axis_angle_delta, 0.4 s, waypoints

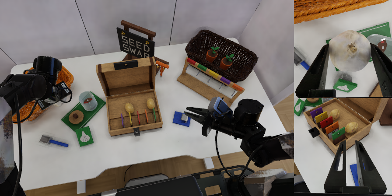R 262 -179 183, 62 72 -31, 76 -65 0, 16. L 425 278 139, 39 16 -91, 44 -90 3, 60. Camera 45 7 757, 46 -9 -89, -18 -98 0

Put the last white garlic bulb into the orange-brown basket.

right position: 0.0 0.0 0.0; rotation: -0.05 -0.42 0.91 0.1; gripper: 1.5
left position: 3.3 14.0 -1.7; rotation: -0.23 0.55 0.80 12.5; gripper: 1.9
